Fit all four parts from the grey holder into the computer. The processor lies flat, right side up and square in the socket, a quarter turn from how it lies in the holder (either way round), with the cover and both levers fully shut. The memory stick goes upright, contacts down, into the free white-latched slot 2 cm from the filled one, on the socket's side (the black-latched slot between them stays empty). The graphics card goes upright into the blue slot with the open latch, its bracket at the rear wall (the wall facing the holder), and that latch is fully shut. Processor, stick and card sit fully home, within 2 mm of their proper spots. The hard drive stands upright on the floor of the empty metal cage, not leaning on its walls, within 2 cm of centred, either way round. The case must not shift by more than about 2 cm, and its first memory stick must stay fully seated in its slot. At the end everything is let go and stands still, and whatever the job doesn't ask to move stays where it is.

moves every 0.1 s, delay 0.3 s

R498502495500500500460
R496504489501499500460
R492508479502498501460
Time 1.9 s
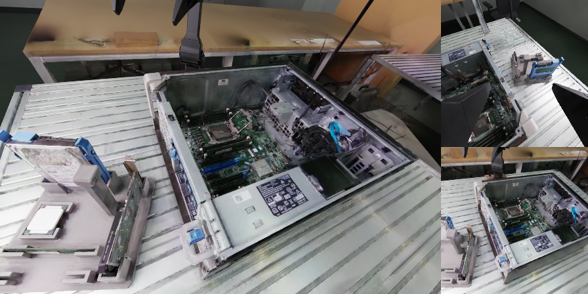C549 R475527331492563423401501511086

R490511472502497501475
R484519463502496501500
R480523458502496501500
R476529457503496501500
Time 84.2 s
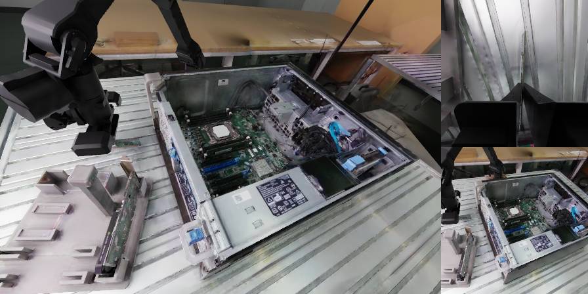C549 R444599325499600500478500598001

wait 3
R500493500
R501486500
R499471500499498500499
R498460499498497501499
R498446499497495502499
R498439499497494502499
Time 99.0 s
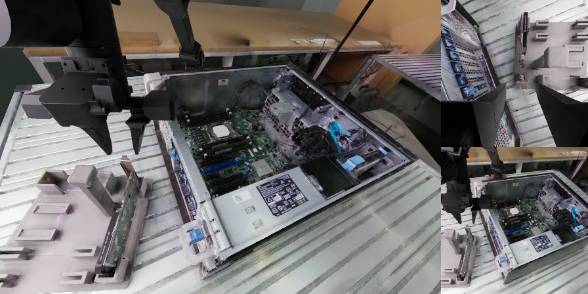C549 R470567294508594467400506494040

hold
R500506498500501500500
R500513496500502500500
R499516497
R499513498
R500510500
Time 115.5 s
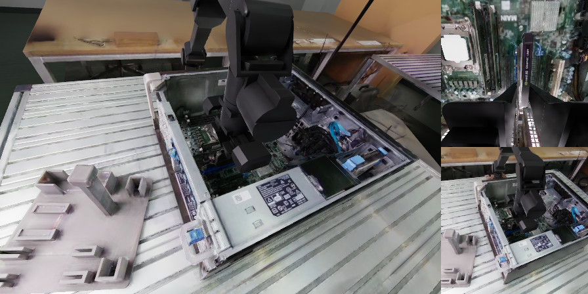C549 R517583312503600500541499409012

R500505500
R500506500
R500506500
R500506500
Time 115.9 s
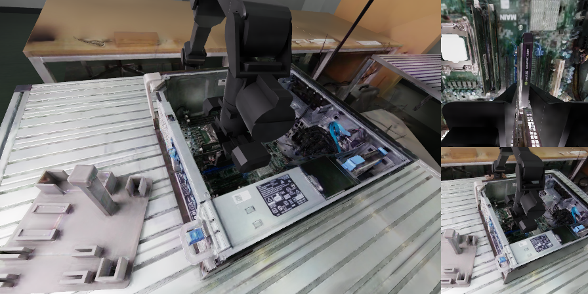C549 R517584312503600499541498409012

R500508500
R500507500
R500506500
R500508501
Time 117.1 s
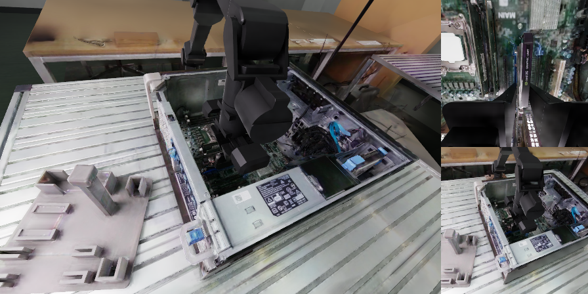C549 R517585311503600498541497409012

R500507501
R500506501
R500506501502500501514
R500506501502500501514
R500506501501500500513
R501503501
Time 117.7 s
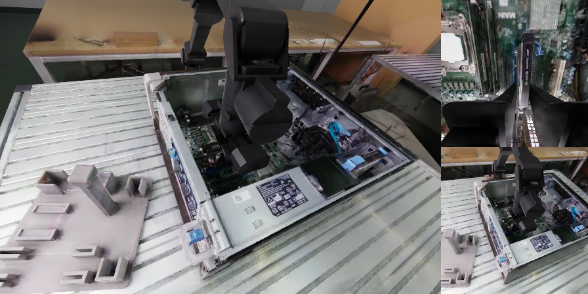C549 R517585311503600498541497409012

hold
hold
R499494500
R500488500
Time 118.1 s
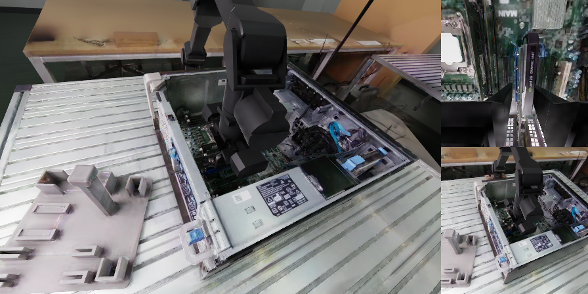C549 R517588312503600500541499409024

R498479501499504500525
R497473500497508499525
R494468498494516497516
R493466498492522495500
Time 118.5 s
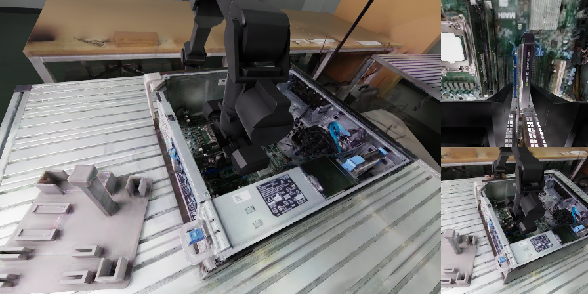C549 R517584311503600500541498409029

R491467498491524495500
R491469497492523495500
R492477496494523494500
R492484496497523492500
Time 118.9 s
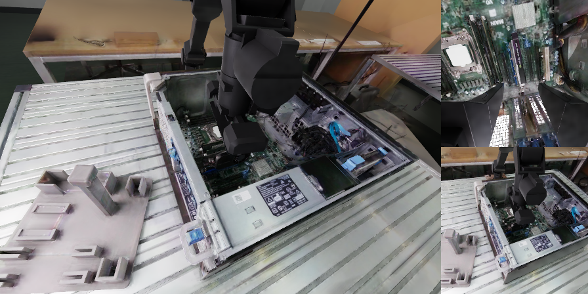C549 R515572311505599491518490402048

R491490496499524491500
R491490495499525489500
R491491496500525489500
R491490496500525489500
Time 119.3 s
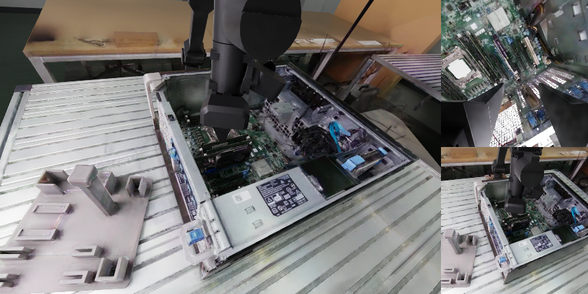C549 R511564309508598482485483403048

R491490496500525489500
R491490496500525488500
R491490496501525488500
R490490496501525488500
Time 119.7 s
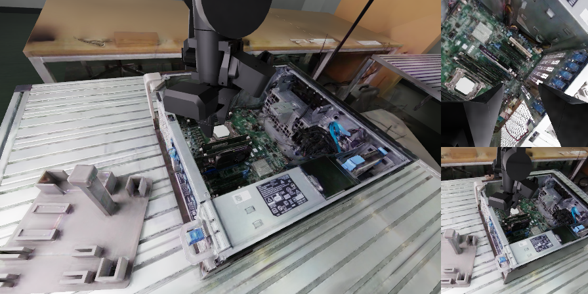C549 R508560307514597478450487414048

R490489496501523488500
R492491496501522488500
R488494495500516491500
R485499494500511494500
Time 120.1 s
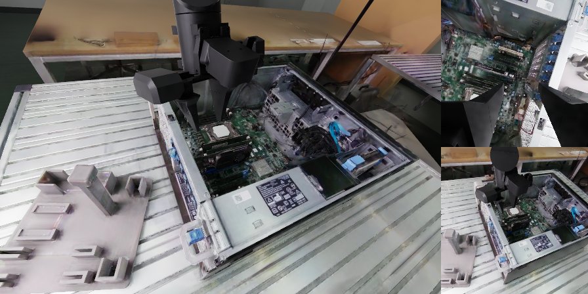C549 R504556305519594473422498437048

R483505492500505498500
R483510492
R489517494502500500500
R494522496504500500500
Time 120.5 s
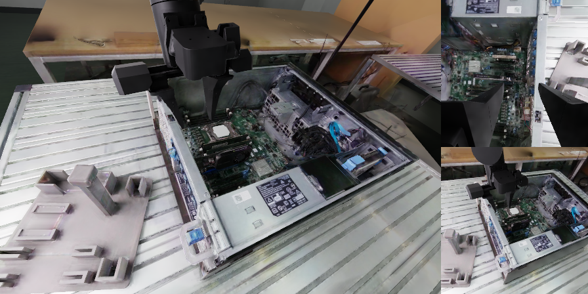C549 R498554303523592469411507455048

R498520499505500500500
R500515499504500500500
R500508500
hold
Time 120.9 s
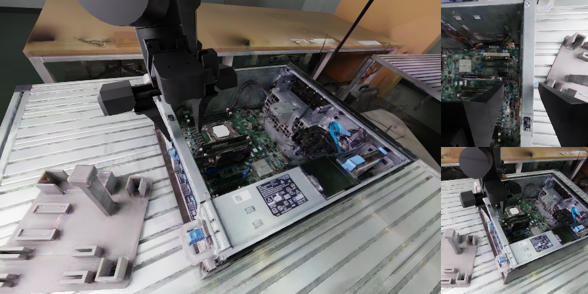C549 R494561301522593472411508456048

hold
hold
hold
R501501499
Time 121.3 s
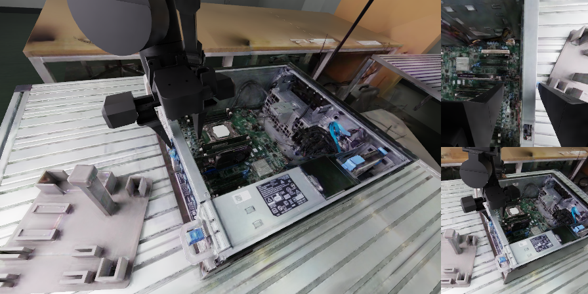C549 R494564301522594475411510456048

R502503498
R502504499
R502505499
R501503499
R500503500
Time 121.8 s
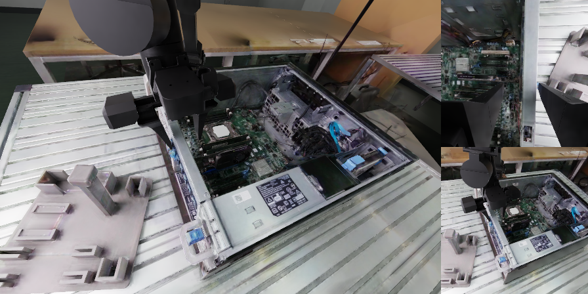C549 R495565301522594475411509456048

R500504500
R500506500
R500503500
R500504500
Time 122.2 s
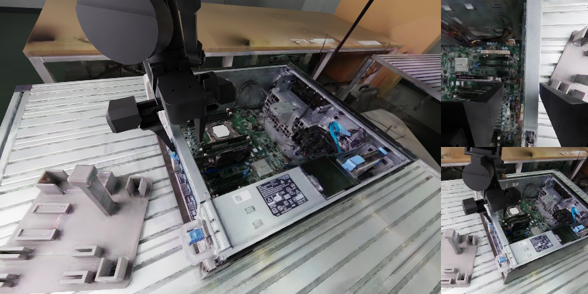C549 R495566301522594475411509456048

R500504500
R500505500
R500504499
R502502500
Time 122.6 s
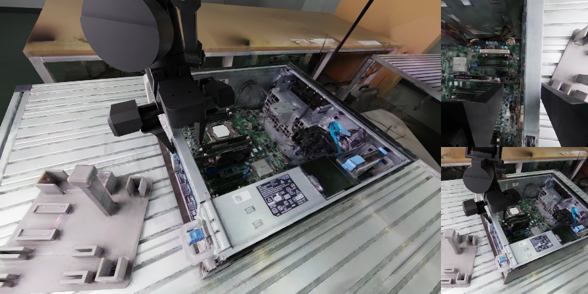C549 R495568301522594475411509456048

R503500501
R504501502
R504500502
R503501502
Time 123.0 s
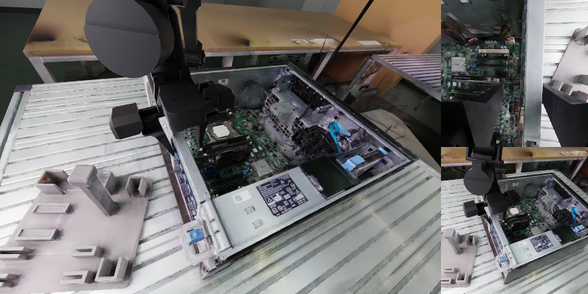C549 R495569301522594475411509456048

R502500501
R503500501
R503500501
hold
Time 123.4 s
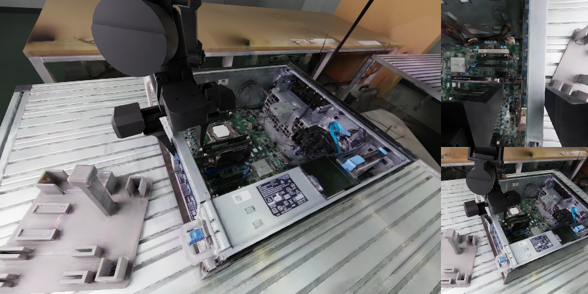C549 R496569301521594474410508457048

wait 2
R502500501
R497499499
R492498497
R494492497499499500500
R497488498498500501500
R498479499495500500500
R498471500493500500500
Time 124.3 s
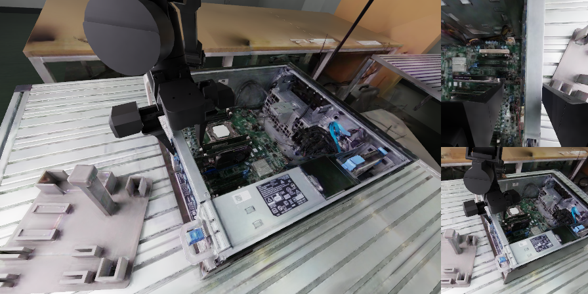C549 R495568300522594475411510456048

R497468500492500500500
R498470500493500500500
R498478500495500500500
R498485500497500500500
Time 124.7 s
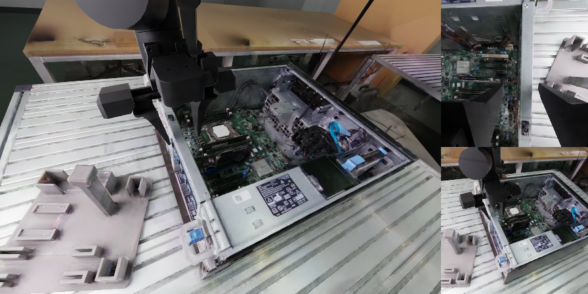C549 R494559300522592468411506456048

R499493500
R499498500
R499501499
hold
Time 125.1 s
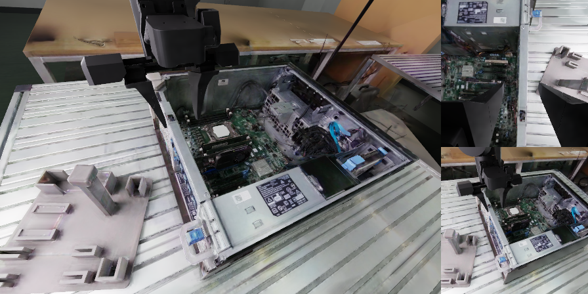C549 R493551300522590463411504455048

hold
hold
hold
hold
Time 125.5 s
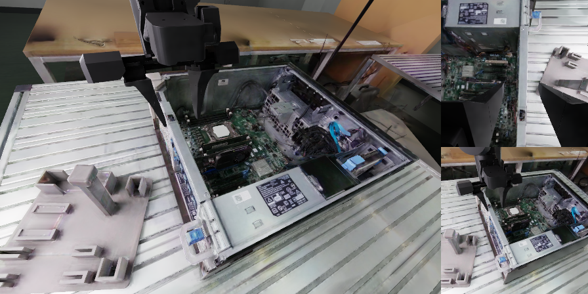C549 R493551300522590463411504455048

hold
hold
hold
hold
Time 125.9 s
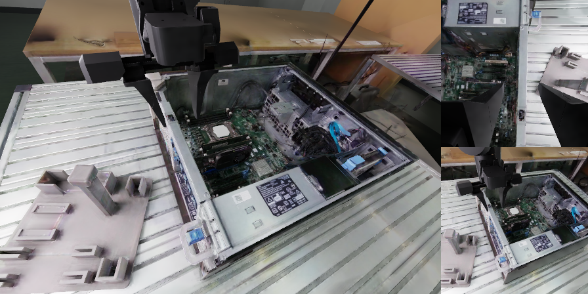C549 R493551300522590463411504455048

hold
hold
hold
hold
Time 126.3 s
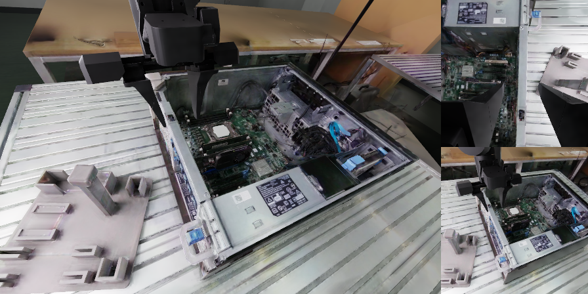C549 R493551300522590463411504455048

hold
hold
hold
hold
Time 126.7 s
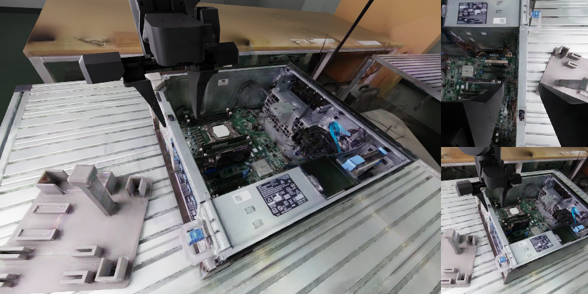C549 R493551300522590463411504455048

done
